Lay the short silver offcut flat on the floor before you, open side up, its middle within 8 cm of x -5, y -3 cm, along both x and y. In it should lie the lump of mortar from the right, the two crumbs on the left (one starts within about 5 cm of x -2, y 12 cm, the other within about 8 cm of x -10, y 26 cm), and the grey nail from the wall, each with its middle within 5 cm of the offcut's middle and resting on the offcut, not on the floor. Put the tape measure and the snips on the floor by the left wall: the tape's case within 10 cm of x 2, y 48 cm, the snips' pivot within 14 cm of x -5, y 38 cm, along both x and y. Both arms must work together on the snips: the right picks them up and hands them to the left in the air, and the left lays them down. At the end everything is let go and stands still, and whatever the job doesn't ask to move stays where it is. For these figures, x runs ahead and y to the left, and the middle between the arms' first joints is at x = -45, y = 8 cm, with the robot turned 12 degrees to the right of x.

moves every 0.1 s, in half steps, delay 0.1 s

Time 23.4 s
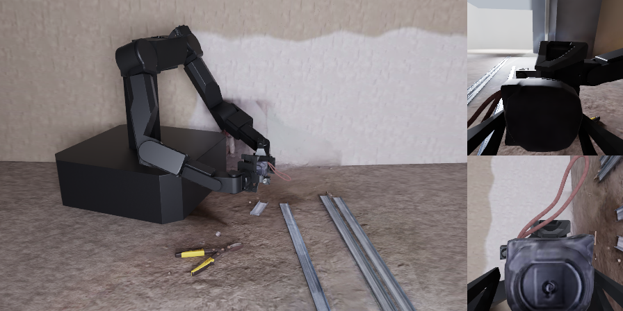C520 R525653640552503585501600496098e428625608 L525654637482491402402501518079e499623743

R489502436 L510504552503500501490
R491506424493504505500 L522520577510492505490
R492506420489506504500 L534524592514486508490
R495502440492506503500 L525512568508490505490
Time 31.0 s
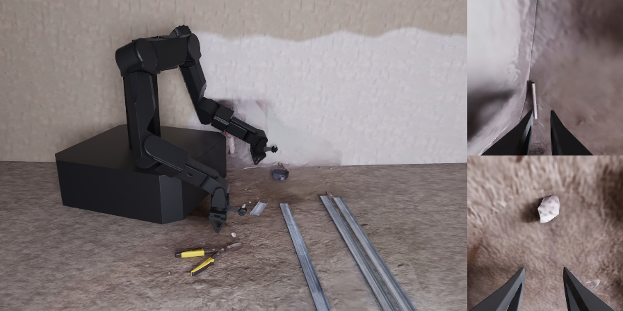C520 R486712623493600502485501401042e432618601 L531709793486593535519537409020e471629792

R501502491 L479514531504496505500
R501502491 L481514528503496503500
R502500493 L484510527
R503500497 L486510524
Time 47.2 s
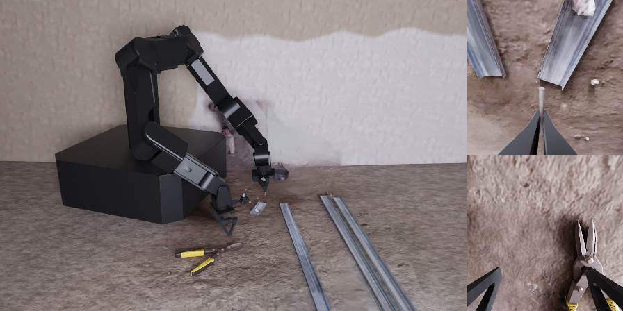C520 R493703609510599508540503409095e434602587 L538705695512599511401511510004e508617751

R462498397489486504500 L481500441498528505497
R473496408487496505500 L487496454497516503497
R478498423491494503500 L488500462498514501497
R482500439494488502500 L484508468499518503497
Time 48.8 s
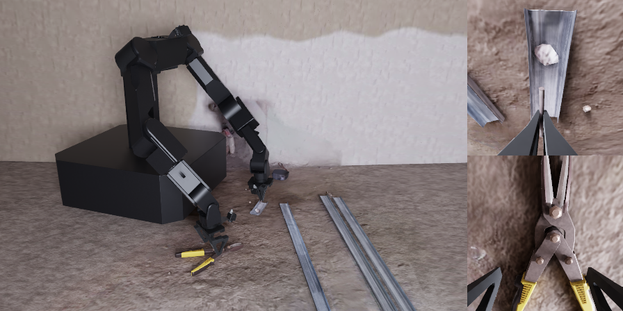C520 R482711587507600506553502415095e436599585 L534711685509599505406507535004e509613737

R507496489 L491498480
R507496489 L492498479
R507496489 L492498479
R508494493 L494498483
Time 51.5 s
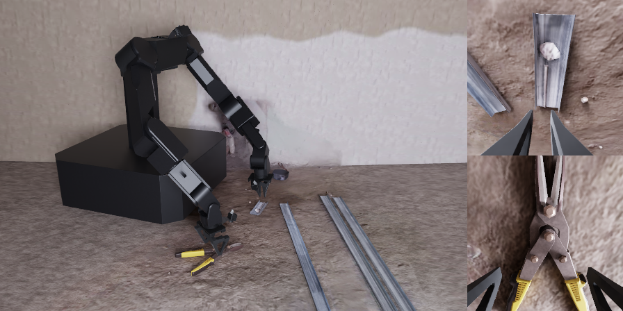C520 R483710585506600504554500416095e437598585 L533705684509599505406507534023e510614742

L448512538491490512506
L465518526493492509500
L475522520495490508500
L469528526497492510500
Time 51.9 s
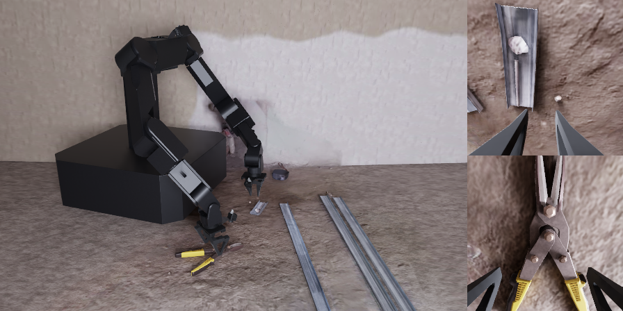C520 R483710585506600504554500416095e437598585 L525707688504600499404504528031e506618752

L472526529499494509500
L482526528500494506500
L491526522500494504500
L491528522501494504500
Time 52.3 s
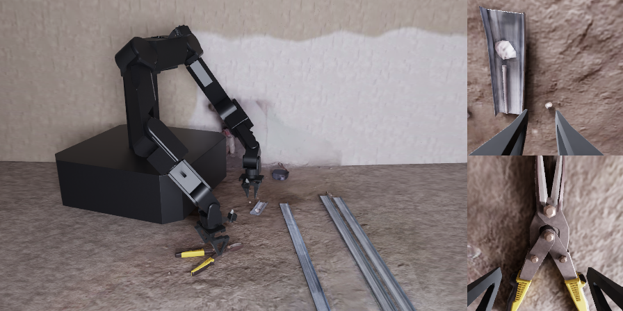C520 R483710585506600504554500416095e437598585 L522710689501600496404501527031e505620753

L488528519
L487524516
L485524512
L482524504
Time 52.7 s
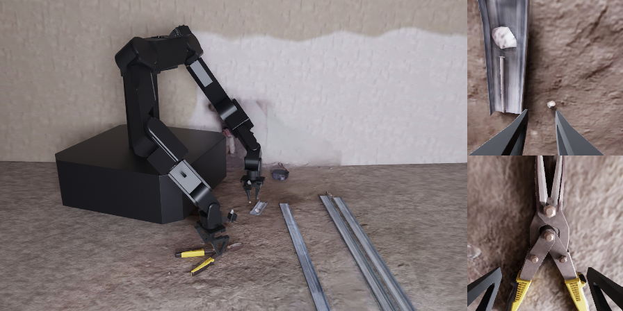C520 R483710585506600504554500416095e437598585 L524713692501600497403501524031e505620753

L480520503
L481512501
L483510500
L483510500
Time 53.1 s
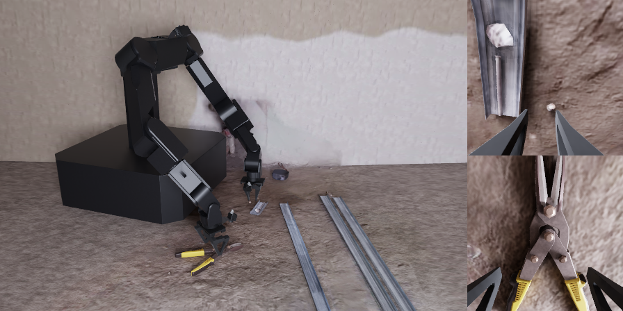C520 R483710585506600504554500416095e437598585 L524714692500600497403501524031e504620752

L483508500
L483508500
L483508500
L487506499
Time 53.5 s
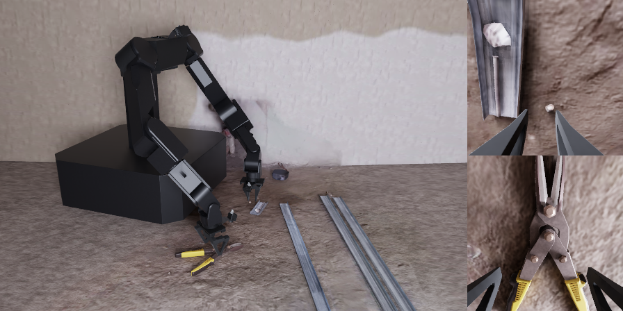C520 R483710585506600504554500416095e437598585 L522715692500600498403500524031e504620752

L494502500
hold
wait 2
L499504503
L499506503
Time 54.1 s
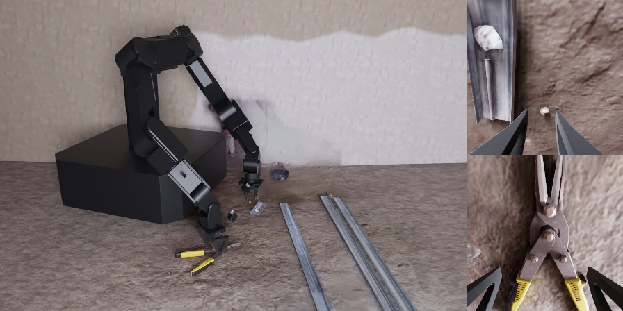C520 R483710585506600504554500416095e437598585 L521715692499600497403500524031e504620751

L501506502
L501508502
L500508500
L499506498
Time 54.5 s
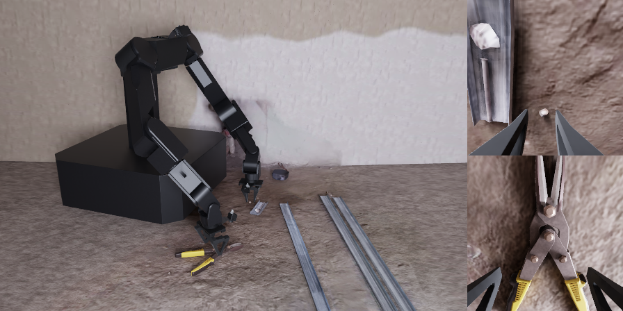C520 R483710585506600504554500416095e437598585 L521716692499600497403499524031e503621751

L502506499
L502506499
L502506499
L504506499
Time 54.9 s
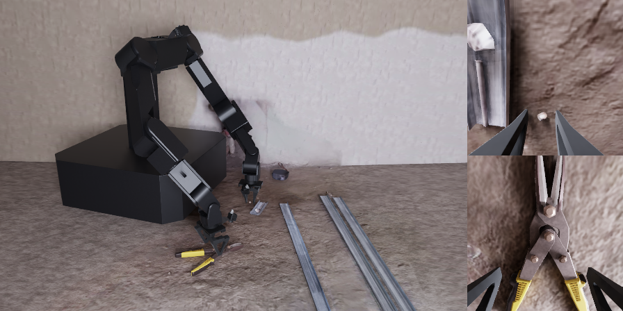C520 R483710585506600504554500416095e437598585 L521717692499600497403499524031e503621750

L500500500
hold
L500498500
hold
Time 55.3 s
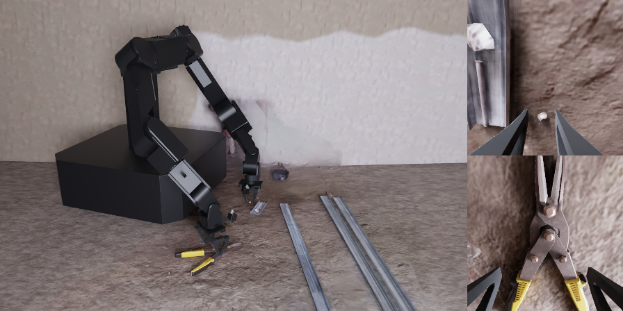C520 R483710585506600504554500416095e437598585 L521717692499600497403500524031e503621750

L498500501500500500470
L499500503500500500470
L499500503501500502484
L500502504501500502491
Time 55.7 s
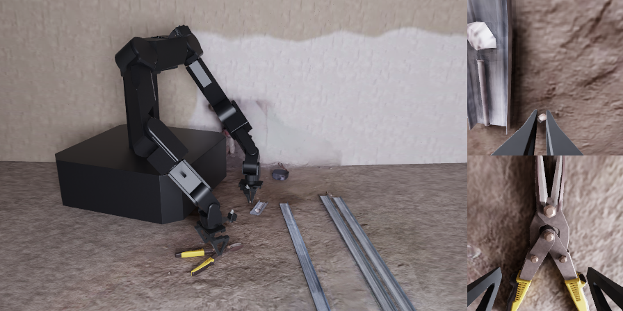C520 R483710585506600504554500416095e437598585 L521717692499600497403500524010e503621750

L501500504500500500491
L500498500500500500491
L498494501
L500490504
L502476499
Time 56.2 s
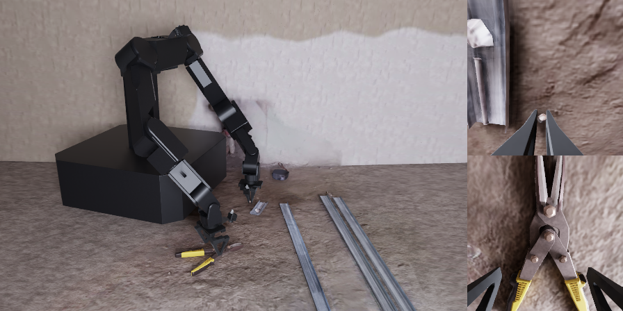C520 R483710585506600504554500416095e437598585 L520717692499600499403500525010e503621751

L506466500
L519460493492500501491
L528454483486502503491
L544458463482506502491
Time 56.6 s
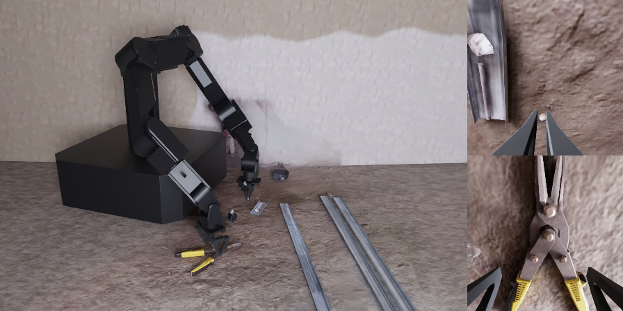C520 R483710585506600504554500416095e437598585 L518712691495600496404497528010e504620752

L559460451477506502491
L565466457484504497491
L548484463489504498491
L527498462489506500491
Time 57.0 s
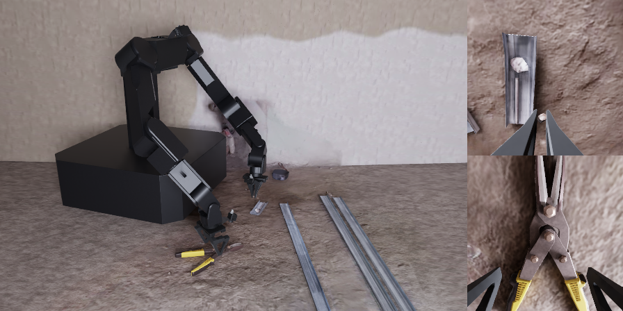C520 R483710585506600504554500416095e437598585 L525707683492598482405498532010e508616750

L528500466491504499491
L532494476495502498491
L531498486
L525502487499502496491
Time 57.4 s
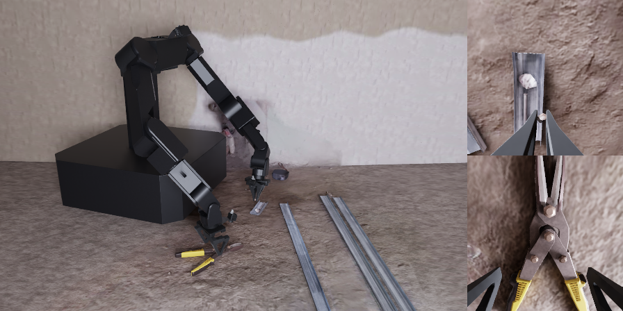C520 R483710585506600504554500416095e437598585 L527709679490597478406498535010e510614744

L520504486
L520502486499502496491
L521500488
L523500492
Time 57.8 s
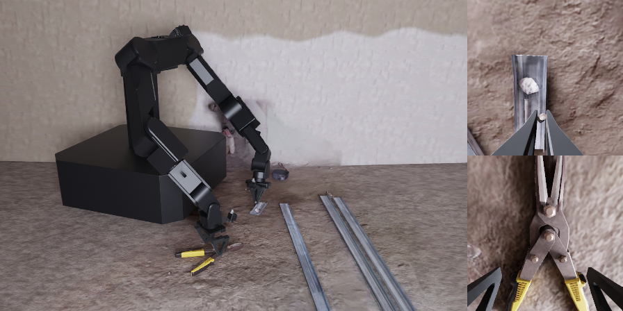C520 R483710585506600504554500416095e437598585 L527712678488597477407497536010e510613740

L520496491
L521490488
L520486486
L520484486
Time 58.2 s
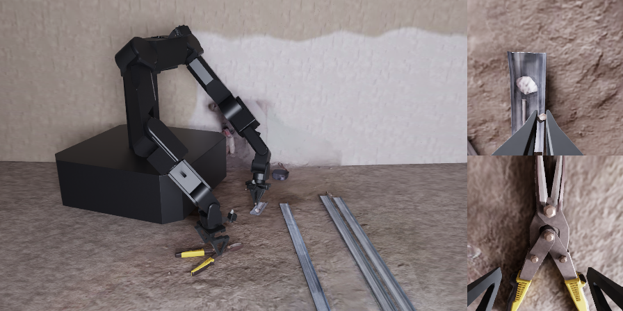C520 R483710585506600504554500416095e437598585 L527713679488597478407497536010e510613738

L520484486
L520484486
L517488487
L505494492
L500498496
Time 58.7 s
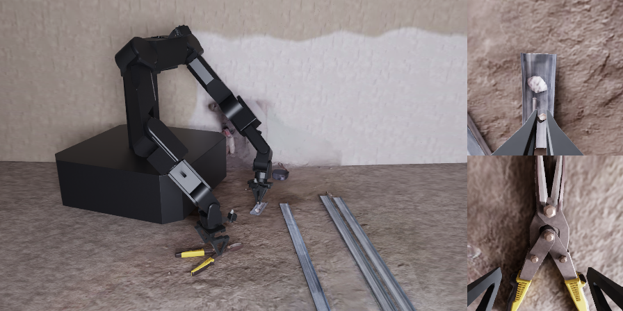C520 R483710585506600504554500416095e437598585 L529711677490597477407499536010e511612737

hold
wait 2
R501506497 L503506501
R502512493 L504510500
R500524489 L509516501500498500491
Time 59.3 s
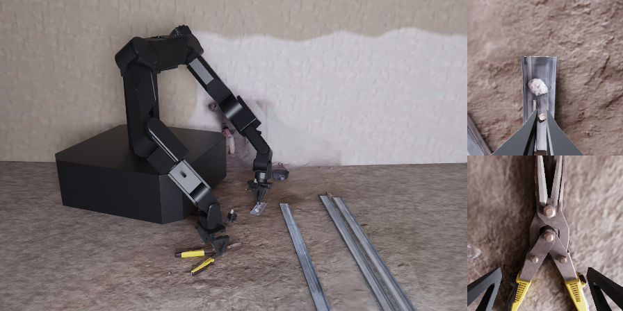C520 R483711584507600505553500416095e438599586 L529712677490597476407499536010e510612736

R502530495 L511516500
R495532504 L505514509
R487532505 L500510511
R490520502 L497506510502498499514
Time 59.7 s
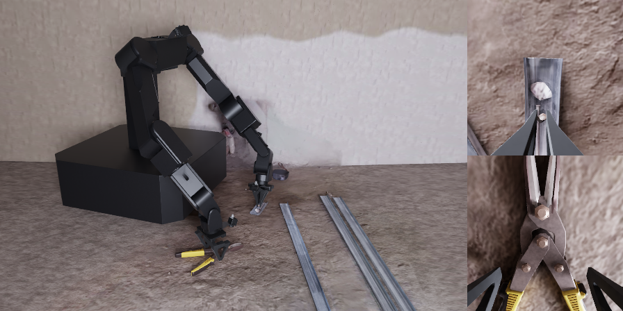C520 R484715583508600504554499416095e441601589 L530714676490596475407500536010e510611732

R498512501 L496506508503498501509
R500508504501498504460 L496498508501498502506
R500508506501498502460 L496492508
R504504505498500501460 L494476507
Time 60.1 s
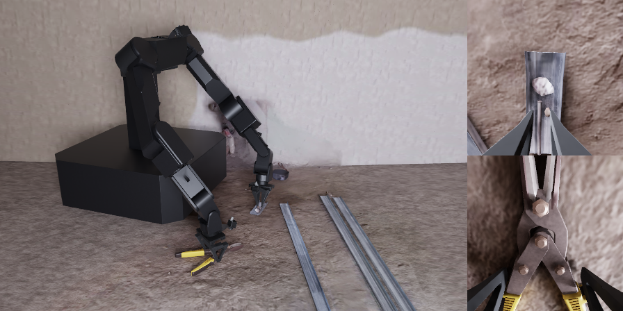C520 R483716584505600506554502416062e442602590 L531713676492597478407501537018e511611734

R506500498497502499460 L499466515
R501500504500500500460 L496470540501496502500
R502500506502500499460 L481476554505494502500
R500500504502500499460 L470488569507494502510
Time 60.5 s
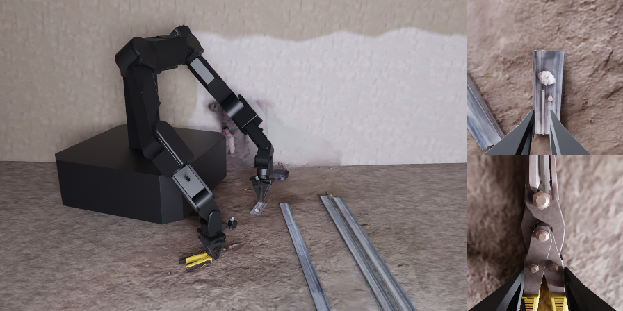C520 R483716583506600504554500416043e442602590 L531706680494598482407501535018e511612744

R501500502500500500460 L471494577509496501510
L473498572509496501506
R501500504 L477498570510494498506
L476498575510492498506
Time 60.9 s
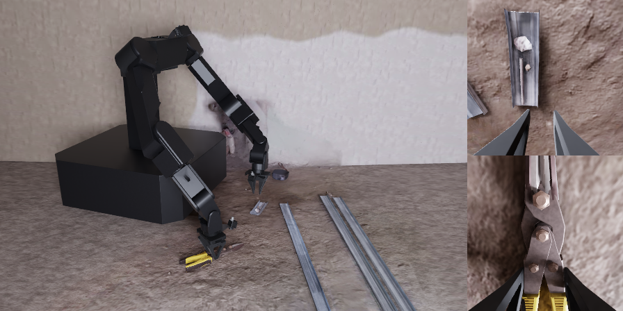C520 R483716583506600504554500416043e442602590 L528704693497600491406501534029e509615758

L473502578511494500500
R501496504 L474506586513494500500
R499490503 L475508584512494498500
R502488506 L474508580511494500500
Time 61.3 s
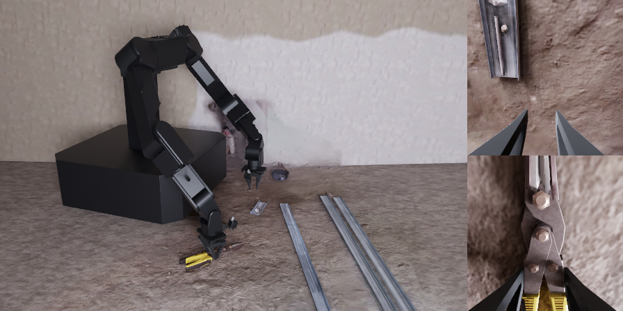C520 R483716584505600503554500416043e442602590 L524704706501600500405501532032e506616769

R497476497 L474512586513492500500
R495466487 L476514586515492499500
R499462485 L475514582515494499500
R507458489 L479522570511494500500e472508540
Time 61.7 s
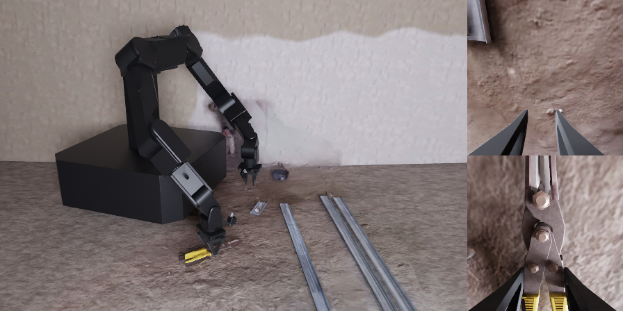C520 R481712584503600503555501417043e439599587 L521706719503600509404500529032e502617777

R512458498502502495490 L483524557509496501500
R516460496502502493490 L485524552507494502500
R516468490502502495490 L491518544506496500500
R515474488 L493520539506496500500
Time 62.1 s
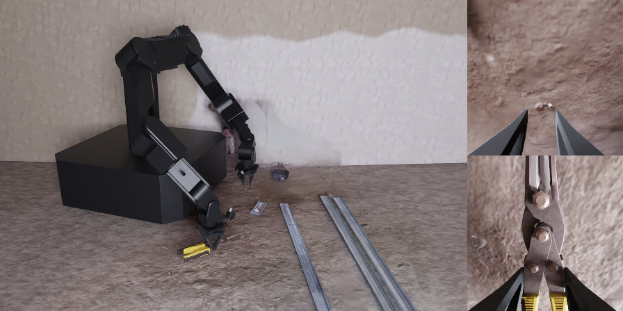C520 R481707585504600505556502417043e436596584 L519709724504599511404501528032e500618780

R514476486499504496490 L493524532
R512478487499504496490 L492528531
R510478488500504496490 L488526526
R512480487500504496490 L487524522
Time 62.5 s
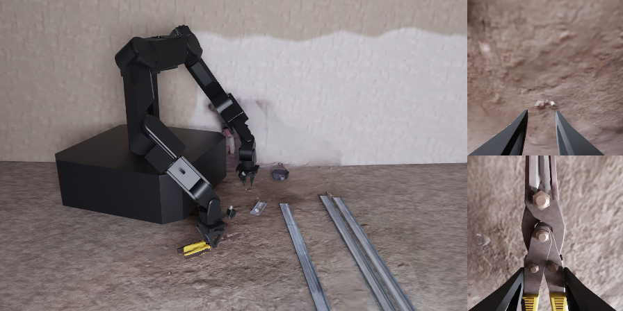C520 R481706585503600505556502417043e435595583 L520711726505599512404501526032e499618780

R512482485500504494490 L485524516
R512484485500504496490 L481526513
R510486486 L481522507
R512488485 L481516507
